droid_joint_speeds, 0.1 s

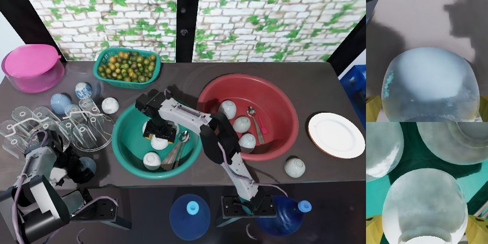R joints 50 131 113 -72 -5 63, 274 42 58, -7 6 -100, -22 -97 -5, 74. L joints 27 67 32 -52 12 -106, 163 356 33, 14 -16 -98, 73 68 -1, 93. Camera -130 -28 891, 50 -3 -86, -3 -100 2

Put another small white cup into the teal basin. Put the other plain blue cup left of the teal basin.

[0.01, 0.00, 0.00, -0.01, -0.01, 0.01, 0.05, 0.01, -0.25, 0.89, -1.00, -0.01, 0.05, 0.00]
